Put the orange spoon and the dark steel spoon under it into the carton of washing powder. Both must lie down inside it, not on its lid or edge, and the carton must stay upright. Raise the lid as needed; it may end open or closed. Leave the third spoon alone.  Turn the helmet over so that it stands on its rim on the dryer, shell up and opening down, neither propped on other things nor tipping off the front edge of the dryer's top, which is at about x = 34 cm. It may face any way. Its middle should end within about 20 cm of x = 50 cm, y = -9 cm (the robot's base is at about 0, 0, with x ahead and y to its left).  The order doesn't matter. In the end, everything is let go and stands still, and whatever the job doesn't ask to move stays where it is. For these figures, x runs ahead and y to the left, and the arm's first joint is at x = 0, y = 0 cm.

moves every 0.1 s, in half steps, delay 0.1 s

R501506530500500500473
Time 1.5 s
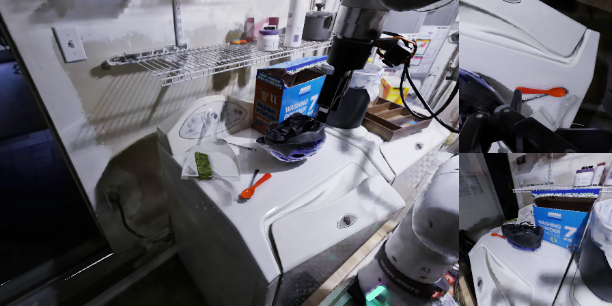C536 R558565373492600499441494420088e641514286

R502510558500500500473
R503516588500500500476
R505516582500498498486
R507516592498498496495
R506510600
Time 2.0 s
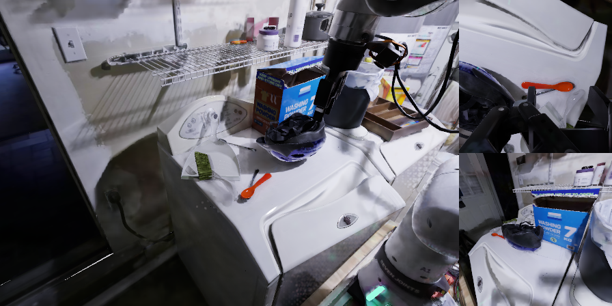C536 R558567381490600499440493420060e639511289

R508508612502500494500
R507504596
R507506598502500494500
R506508602502500492500
R510510612504502492500
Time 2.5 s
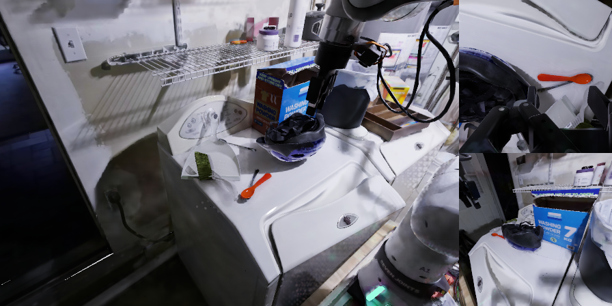C536 R558570396491600500439494421060e633505297

R509508596502502492500
R511510598504504492500
R510510604506506490500
R512510612508506488500
R511508594506506488500
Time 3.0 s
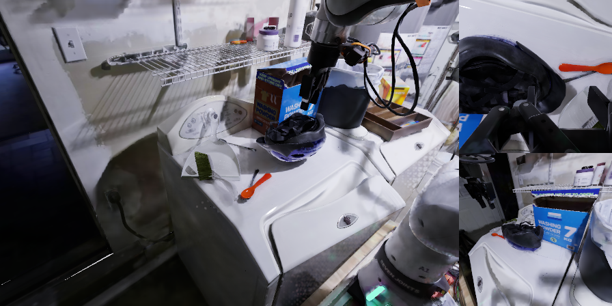C536 R559573411494600503436498423060e625500306

R513512599510510486500
R514514605515514485500
R516516613519518483500
R511510586514516487500
R511512586521520483500
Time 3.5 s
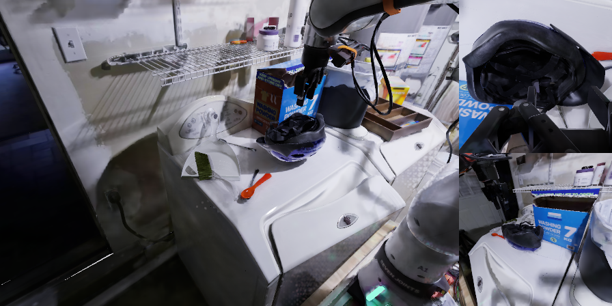C536 R561577426501599511431508428060e618497314

R515514593529526479500
R511510574525522483500
R512514568529522483500
R516516569535526483500
R522518565543528484500
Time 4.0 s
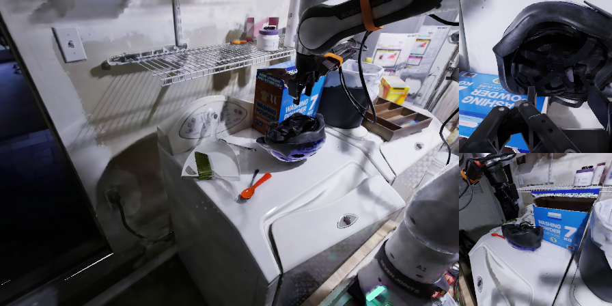C536 R563579438511597523426523438060e613496319

R522522555547528486500
R523524541548528490500
R523522529550526492500
R523520519550524496500
R526518511552522500500
